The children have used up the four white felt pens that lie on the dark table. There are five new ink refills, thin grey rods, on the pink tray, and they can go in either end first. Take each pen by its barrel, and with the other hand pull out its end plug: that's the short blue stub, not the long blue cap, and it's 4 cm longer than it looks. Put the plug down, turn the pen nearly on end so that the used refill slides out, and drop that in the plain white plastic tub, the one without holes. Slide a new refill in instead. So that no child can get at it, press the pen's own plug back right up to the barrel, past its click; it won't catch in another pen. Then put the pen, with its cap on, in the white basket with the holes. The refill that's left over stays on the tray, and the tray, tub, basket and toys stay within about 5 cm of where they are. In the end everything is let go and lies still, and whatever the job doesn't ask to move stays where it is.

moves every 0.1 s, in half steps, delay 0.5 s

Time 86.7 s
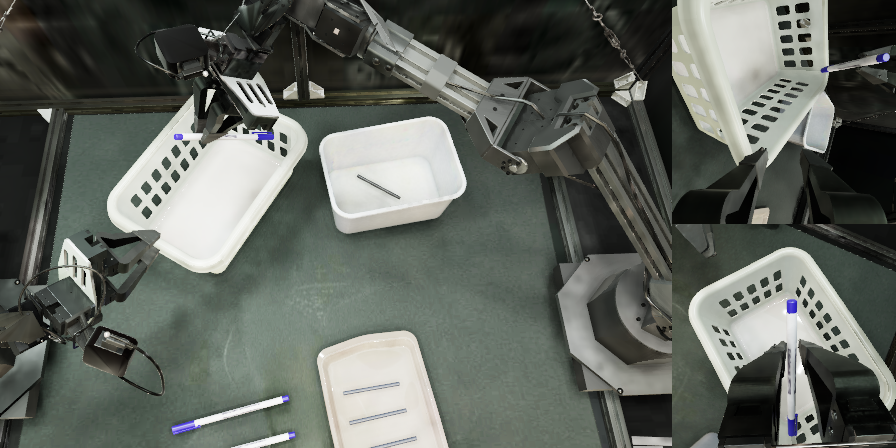C567 R452648348441574467449499586008 L440655315563549559536413534024

R498486497
R500486500
R501486502
R501488502
R501488502
R501490502
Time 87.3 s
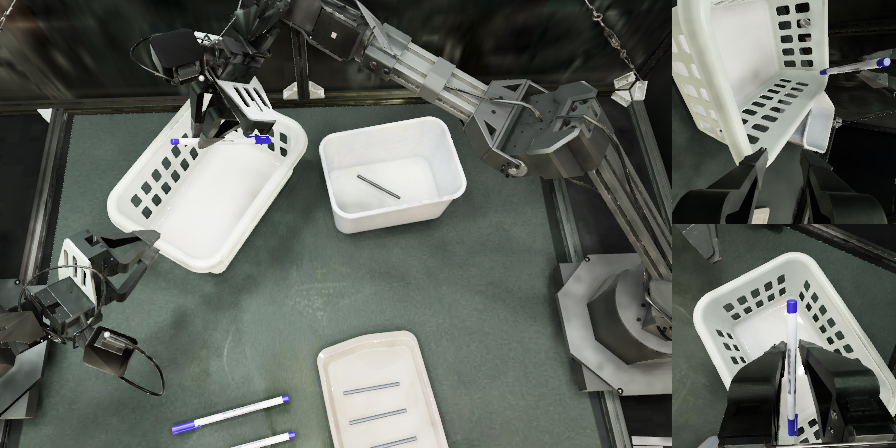C567 R451648346442574466449499586008 L440655315563549559536413534024

R501492502
R501494502
R501496502
hold
hold
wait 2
